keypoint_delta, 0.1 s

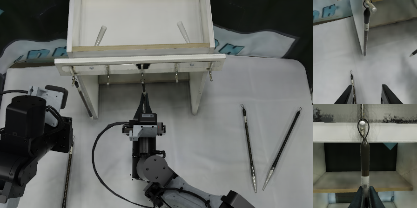R -29 799 355, 0 -24 97, 100 -1 0, 6. L -213 751 280, 13 76 64, 98 -2 -18, 30. Camera 1058, 0 92 39, 100 0 0

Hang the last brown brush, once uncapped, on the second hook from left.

R500500500506500500493500500 L495515492501503497492503496
